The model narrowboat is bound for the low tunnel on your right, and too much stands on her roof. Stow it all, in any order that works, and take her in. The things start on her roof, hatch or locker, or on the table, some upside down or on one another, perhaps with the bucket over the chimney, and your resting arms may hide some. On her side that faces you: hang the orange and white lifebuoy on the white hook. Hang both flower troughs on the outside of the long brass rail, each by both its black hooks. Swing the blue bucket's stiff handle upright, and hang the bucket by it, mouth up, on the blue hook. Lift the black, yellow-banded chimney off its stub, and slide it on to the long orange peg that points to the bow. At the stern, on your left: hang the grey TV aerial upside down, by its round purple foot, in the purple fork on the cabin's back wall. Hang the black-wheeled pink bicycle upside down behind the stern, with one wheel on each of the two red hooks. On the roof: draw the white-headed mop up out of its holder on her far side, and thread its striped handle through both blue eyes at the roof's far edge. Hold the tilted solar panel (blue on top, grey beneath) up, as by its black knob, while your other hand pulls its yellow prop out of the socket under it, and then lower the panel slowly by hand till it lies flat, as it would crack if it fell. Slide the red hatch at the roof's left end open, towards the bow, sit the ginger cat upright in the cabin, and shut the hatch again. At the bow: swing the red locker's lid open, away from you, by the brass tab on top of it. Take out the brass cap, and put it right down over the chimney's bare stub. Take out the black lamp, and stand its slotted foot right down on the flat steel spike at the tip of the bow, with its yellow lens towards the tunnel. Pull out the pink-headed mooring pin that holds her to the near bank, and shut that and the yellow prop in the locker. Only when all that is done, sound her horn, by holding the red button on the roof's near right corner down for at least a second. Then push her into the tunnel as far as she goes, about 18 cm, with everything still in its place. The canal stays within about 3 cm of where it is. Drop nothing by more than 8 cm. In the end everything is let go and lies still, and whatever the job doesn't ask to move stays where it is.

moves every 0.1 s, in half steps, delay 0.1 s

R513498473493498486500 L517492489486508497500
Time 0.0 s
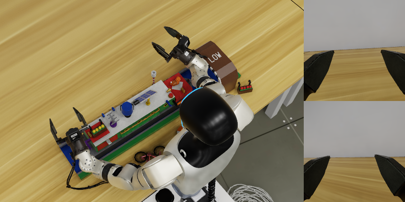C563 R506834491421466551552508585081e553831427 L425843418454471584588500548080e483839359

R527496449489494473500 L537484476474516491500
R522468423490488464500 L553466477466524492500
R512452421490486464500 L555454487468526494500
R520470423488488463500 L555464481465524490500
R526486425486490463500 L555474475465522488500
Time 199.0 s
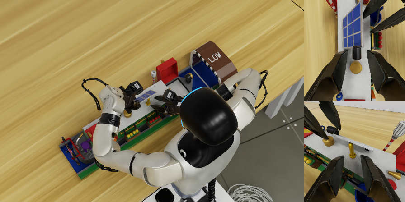C563 R500858437418542539543499590029e575819435 L487854433544585529557499418032e466813374

R482506503
R484506503
R484504503
R484504503
R484504501
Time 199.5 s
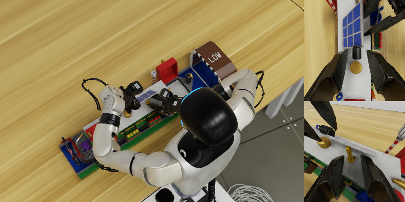C563 R497860438418542539543499590029e573820435 L487854433544585529557499418032e466813374

R488502501
R492498498
R496496496
R496496492
R496496492
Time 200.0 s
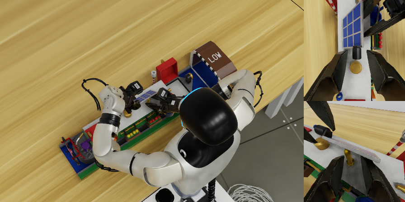C563 R496861439418542539543499590029e572820435 L487854433544585529557499418032e466813374

R496496494
R498496496
R500498494
R500498496
hold
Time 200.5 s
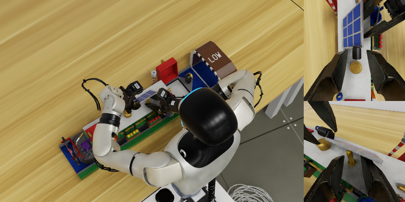C563 R496860438418542539543500590029e572821435 L487854433544585529557499418032e466813374

hold
hold
R500500500500500500471 L500500500500500500475
R500500500500500500471 L500500500500500500475
R500500500500500500486 L500500500500500500487
R500500500500502500493 L502500498500500500493
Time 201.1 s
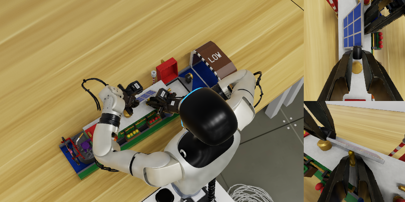C563 R495860438418542538542500591008e572821435 L487854433543585529557499418014e466813374

R500500500500502500493 L502500498500500500493
R500500500500500500493 L502500498500500500493
hold
hold
hold
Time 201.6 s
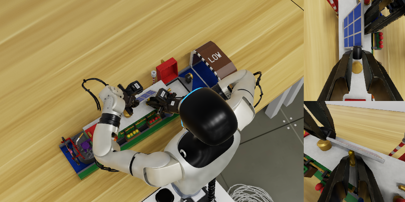C563 R495860438418542539543500590008e572821435 L487854433543585530557500418014e466813374

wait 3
L496496504
L492492508
L491490511500500502490
L489490513
L489490515
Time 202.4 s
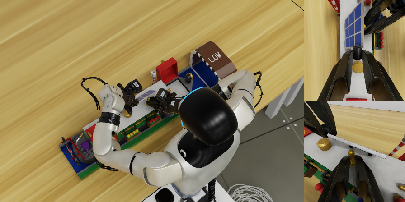C563 R495860438418542539543500590008e572821435 L486853434543585530557499418014e466813375

L487490517
L491492513
L492494508
L496496504
L496496504
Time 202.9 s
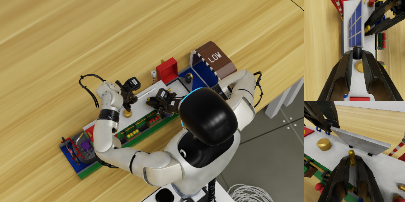C563 R495860438418542539543500590008e572821435 L485852435543585529557499418014e467811377

L496496504
L496496504
L496496504
L496496502
L498498502
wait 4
R500486500
R500470500
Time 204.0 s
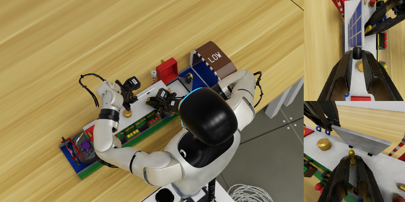C563 R495860438418542539542500591008e573820435 L485852436542586530557500418014e467811377

R521470487
R543480476
R558484465500498500493
R560482459500494498493
R556468461507484490493
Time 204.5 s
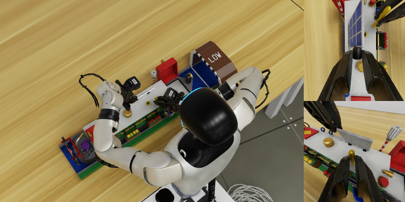C563 R505854435418542539542498591008e579813435 L485852436542586530557500418014e467811377

R550458465513476483493
R543468484517470477493 L502500494
R540484500515468473493 L505504490
R539500520515468471493 L509506484
R541508528513470471493 L511508481
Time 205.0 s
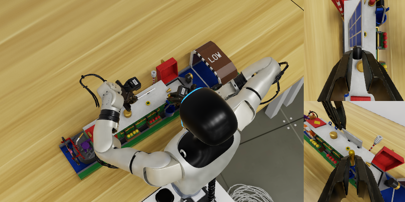C563 R515846436418549530522478595008e588799433 L485852435541586530557502418014e467812376

R540512536515472471493 L511510481
R536512542519472471493 L511512481
R530516542521470473493 L511514481
R528522543521472471493 L511516479
R524526541521472471493 L511518479496500494490
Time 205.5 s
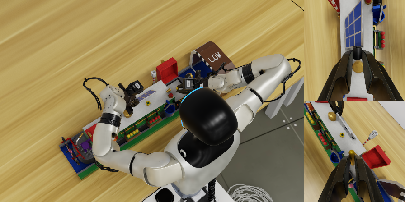C563 R522849444424562519493464593008e592790430 L487854433540586531557503418014e466813374

R522526539521474471493 L513522479496500494490
R518530535523472473493 L511524479496498496490
R514532531523472473493 L511526481
R510536530523472473493 L511528481496498496490
R510536530523474473493 L509528482496498496490
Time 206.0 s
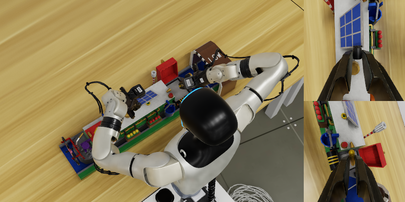C563 R524854449433573513467455583008e590791431 L488856431541586531556503417014e466815372

R507540528523474473493 L509530484496498496490
R507542526523474471493 L509530486496498496490
R505544524523474471493 L507528486
R507542524525474471493 L505526488
R507542524523476473493 L505524490
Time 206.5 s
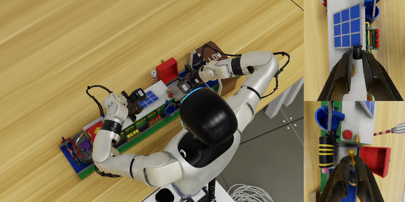C563 R524863453447584512438452562008e584796436 L490859429543585530556501417014e466817370

R507536522521478477493 L505522490
R507528520517484481493 L506520492
R505522518513488483493 L504518492
R503520516511490485493 L504518492
R505518514511490487493e490516503 L504518492
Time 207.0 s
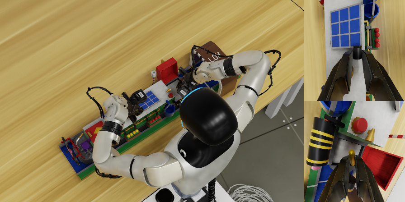C563 R524868455456589514424455547008e579799438 L490860428543585530556501417014e466817370

R505518514511490487493e492516502 L504518494
R499512516512490491493 L504518494
R497504514508494496493 L504520492
R501502510 L504522492
R502500506 L504520494
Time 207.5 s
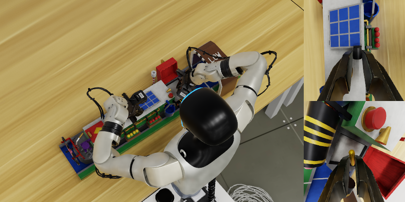C563 R524872457461591516418458538008e578801439 L490861428543585530556501417014e466818370

R500500506 L504518494
R500500506 L504516494
R502500506 L502516494
R500500504 L502514494
L504514494
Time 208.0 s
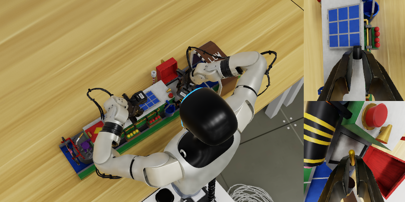C563 R524872457461591517418458538008e577801439 L490862428543585530556501417014e466818370

L502512496
L502508496
L502506498
L502504498
L500502498
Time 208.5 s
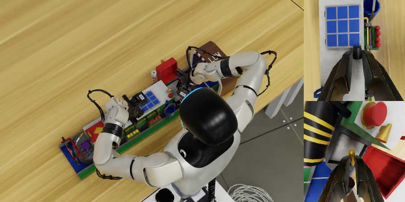C563 R524872458461591517418458538008e577802439 L491863428543585530557500418014e466819369

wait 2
R502508500 L500500498498500500514
R502518500 L500500498498500500512
R502524500 L500500500500500500508
R502524500
R504522502 L498484500
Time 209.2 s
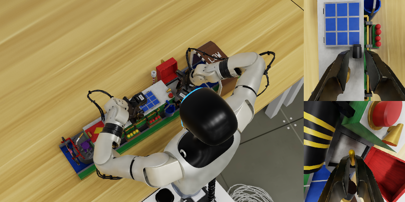C563 R524875457461591517418458539008e576803439 L490863427543585530557500418025e466818369

R504520502 L496474496
R504518502 L494468496
R502512500 L500476498
R502506500 L500478500
R502504498 L498478500
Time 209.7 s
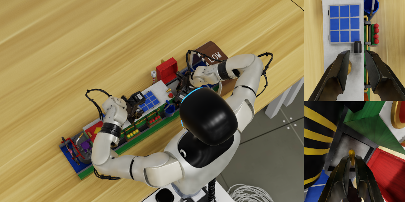C563 R524878458461591517418458539008e575805439 L489860427542586530557500418025e465817369

R504502498 L496476498
R504502498 L498478498
R504502500 L500478498502502500500
L500480500
L500484500
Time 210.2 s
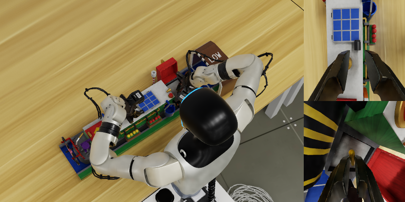C563 R524878458461591517418458539008e575805439 L488857426542586530557501418025e464815368

L500490502
L500492502
L502492502
L500492502
L500492502
L500494502
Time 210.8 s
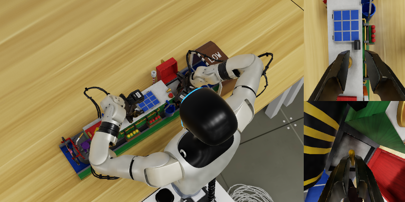C563 R525878458461591517418458539008e576805439 L487856426542586530557501418025e464814368

hold
hold
hold
hold
R500500500500500500514 L487490491510490493520
R500500500500500500510 L473482481519480489520
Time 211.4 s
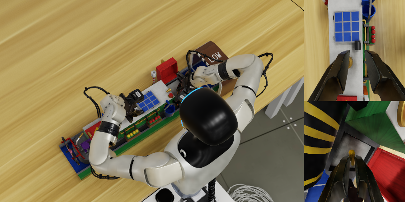C563 R525878458461591517418458539009e576805439 L487855426542585531557501418030e464814366

R500500500500500500506 L467476476527474485510
L469470480529474484500
R510478493 L469470484531476484500
R519454489 L467472484531476484500
R517432481508498492509 L467478484531474484500
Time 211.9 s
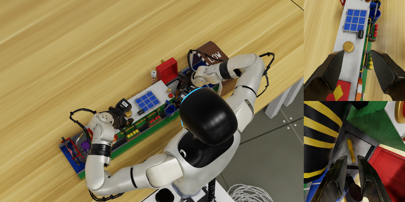C563 R528875458462591518418458539018e577803439 L478851419543572555575507434045e463817349

R507424474513496483509 L465480482531474484500
R499448480511496487505 L478484491522484491500
R503448482513496483500 L476486491522484491500
R503438482519496477500 L471492485521480489500
R501444486517496483500 L473498483515482489500
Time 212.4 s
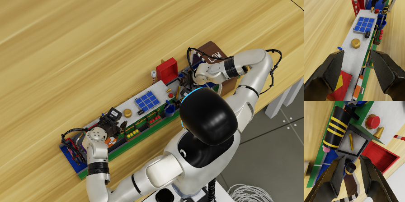C563 R529860454474593527412466532026e579795438 L473849415539557573585509448045e466820337

R499448484519498481500 L467494488520480491500
R497440482521498475500 L463500482523476487500
R479436481527496471500 L459506474525472485500
R473446481526498469500 L457504476527472485500
R455466484525500471500 L457506476527472485500e539534478
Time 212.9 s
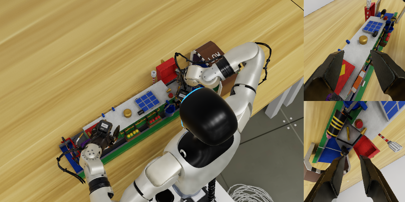C563 R524847450489590542405478522026e569791440 L465850411530540587593507465045e472823330

R445480489525502473500 L459512476525472485500e539536484
R456492498519504481500 L469512480518480491500
R452498506517506483500 L469516476516480493500
R442502507517504481500 L470522471517478489500
R448502505513502485500 L477522475511482489500
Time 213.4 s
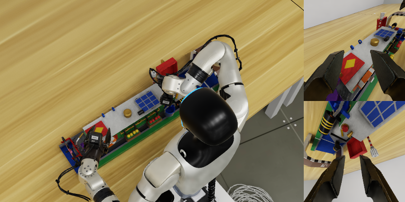C563 R511845447502584554402491517026e546790439 L457851407515521597599503484045e478829328

R461510516513504487500e442494471 L487514485504492494500
R459518522513502487500e446500469 L499510490
R462530530511502487500 L504510492
R470536540510504491500 L504508494
R484534541506502496500 L504508494
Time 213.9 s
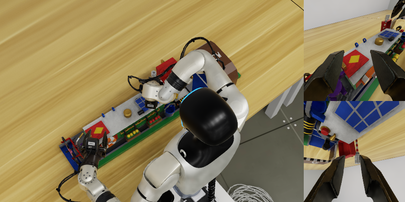C563 R502851451511579561402499518026e534792434 L455852406512519597599502487045e480831328

R492530534 L504508496
R496522530 L504506496
R495510520 L504504498
R495508514 L502502500
R497510512
